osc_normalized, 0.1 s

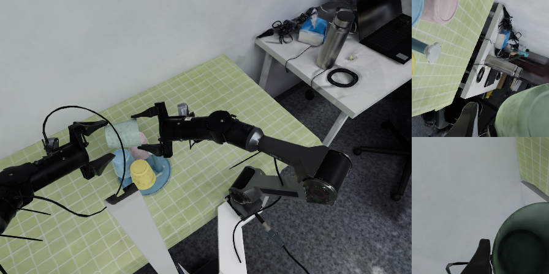R 238 -120 292, 68 68 -29, -59 27 -76, 75. L 269 -34 291, 28 -90 -34, 38 -22 90, 90. Camera -208 -3 878, 46 -34 -82, -59 -81 0

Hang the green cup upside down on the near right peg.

[0.000, 0.000, 0.000, 0.000, 0.000, 0.000, -0.27, -0.002, -0.003, 0.001, 0.000, 0.000, 0.000, -0.80]
